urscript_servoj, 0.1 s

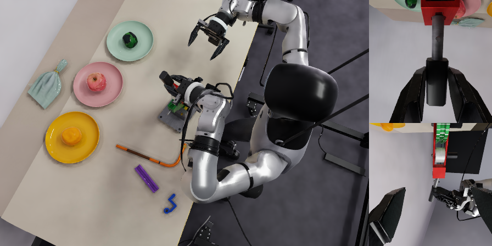R joints -83 -85 94 20 -82 21 -78, 297 -154 215, 19 96 -22, -98 19 -2, 80. L joints -117 64 -75 -32 35 -2 -70, 322 21 294, 85 -25 -46, 18 97 -19, 24. Camera 153 304 972, 12 -27 -96, -91 -40 0
servoj([-1.4428, -1.4756, 1.6416, 0.3454, -1.4366, 0.3652, -1.3690]) # right
rq_move(5) # right
servoj([-2.0345, 1.1168, -1.3009, -0.5560, 0.6070, -0.0371, -1.2158]) # left
rq_move(180) # left

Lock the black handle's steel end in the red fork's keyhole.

rq_move(1) # right
servoj([-2.0193, 1.1132, -1.3115, -0.5982, 0.6650, 0.0048, -1.2325]) # left
rq_move(255) # left
